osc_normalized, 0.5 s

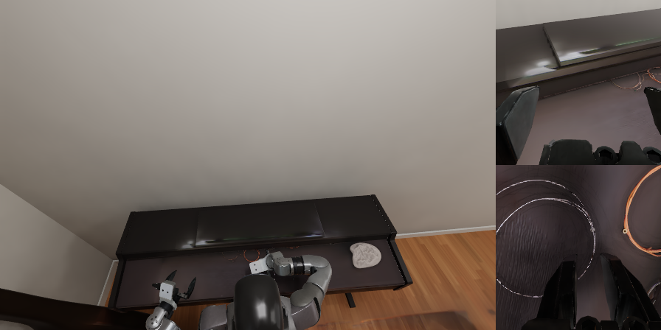R 225 -49 36, 18 25 -95, 95 21 24, 18. L 166 276 184, 89 -37 -29, -38 -93 1, 81. Camera -87 17 1072, 68 -3 -73, -7 -100 -3

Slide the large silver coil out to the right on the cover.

[0.029, 0.057, -0.080, 0.002, 0.000, 0.003, 0.58, 0.000, 0.000, 0.000, 0.000, 0.000, 0.000, -1.00]
